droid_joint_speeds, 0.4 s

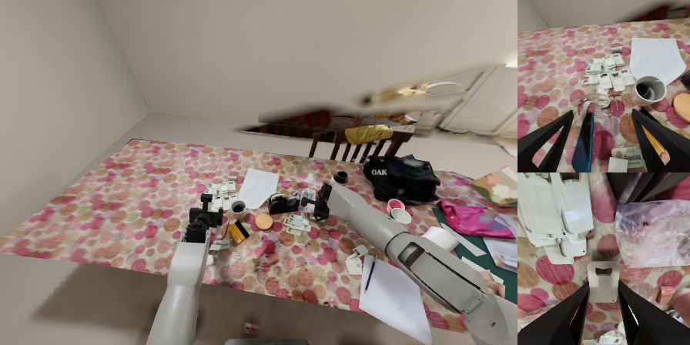R joints -39 -28 55 52 24 -33 64, 651 -258 35, 0 1 -100, 95 -32 0, 42. L joints -6 7 0 -98 0 40 1, 598 277 160, 79 5 -61, -2 -99 -12, 89. Torso joints -135. Base. Camera 156 61 882, 69 -1 -72, 0 -100 1

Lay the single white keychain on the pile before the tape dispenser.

[0.00, -0.07, 0.05, 0.22, 0.04, -0.12, 0.08, 0.59, 0.00, 0.00, 0.00, 0.00, 0.00, 0.00, 0.00, 0.01, 0.000, 0.000, 0.000, 0.000]
